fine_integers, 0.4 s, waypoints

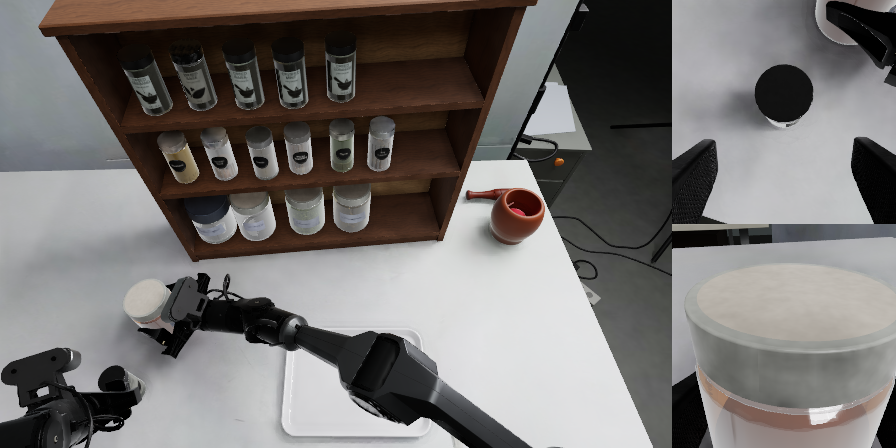R 345 333 62, 25 94 -23, 97 -26 -2, 80. L 169 359 142, 48 14 -87, 27 -96 -1, 74. Camera 9 -3 778, 58 -2 -81, -6 -100 -2
34532,33341,6235,-15953,-12093,-12408,7966,16854,35853,14175,-29367,-4027,-7824,7352

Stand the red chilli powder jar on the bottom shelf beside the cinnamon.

39962,17190,8513,-18062,-8385,-13875,3851,16841,35876,14164,-29361,-4041,-7818,7398
